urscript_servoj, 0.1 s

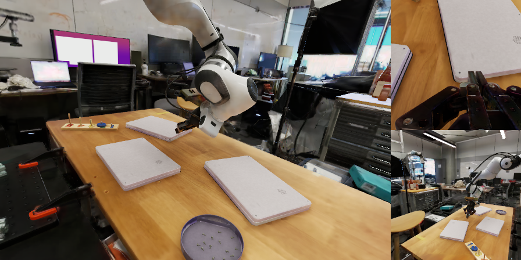R joints -6 48 -11 -96 60 104 33, 598 26 55, -7 80 -59, 100 9 0, 2. Camera 107 -541 333, 67 66 -34, 72 -69 8
servoj([-0.1088, 0.8377, -0.1873, -1.6683, 1.0443, 1.8114, 0.5787])
rq_move(249)

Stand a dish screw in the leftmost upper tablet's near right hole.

servoj([-0.0958, 0.8240, -0.1841, -1.6971, 1.0514, 1.8322, 0.5722])
rq_move(255)
